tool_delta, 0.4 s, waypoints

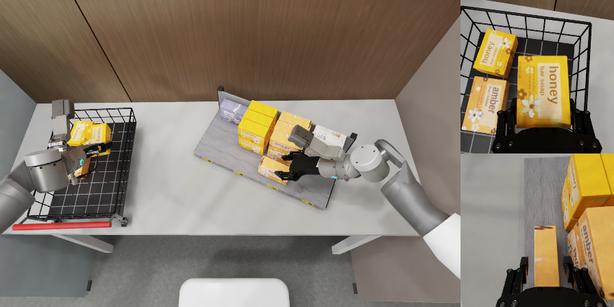R 129 764 347, -64 70 33, 45 -1 89, 48. L -413 711 395, -10 77 63, 99 1 16, 63. Camera 879, -3 89 45, 100 3 0

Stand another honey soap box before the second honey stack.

R549472496504508467501 L498516487490499503459
